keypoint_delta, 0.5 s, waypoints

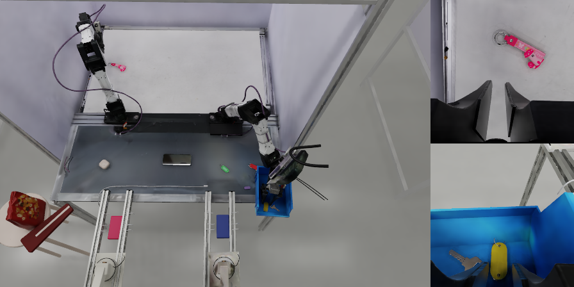R 254 1374 365, -21 47 -86, -98 -9 19, 29. L -693 1250 1262, -8 91 41, 98 0 18, 16. Camera 1406, 0 89 45, 100 0 0

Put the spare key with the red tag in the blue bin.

R456388599569422483582463463 L500500500504500500496500499
